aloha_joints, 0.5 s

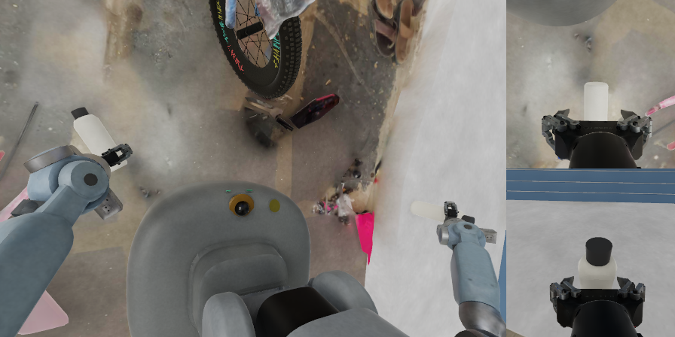R joints -79 58 69 47 61 -4 24, 46 -901 274, 3 -79 -61, -100 -4 0, 90. L joints 59 -47 15 -75 80 -19 39, 250 341 118, 9 4 -100, -49 87 -1, 103. Camera 298 200 836, -10 -37 -92, 4 -93 37
[1.022, -0.828, 0.266, -1.302, 1.395, -0.340, 0.688, 1.00, -1.374, 1.018, 1.205, 0.829, 1.066, -0.065, 0.418, 0.86]

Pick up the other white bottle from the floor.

[0.933, -0.956, 0.322, -1.008, 1.484, -0.345, 0.527, 0.99, -1.522, 1.139, 1.255, 1.170, 1.084, -0.120, 0.573, 0.88]
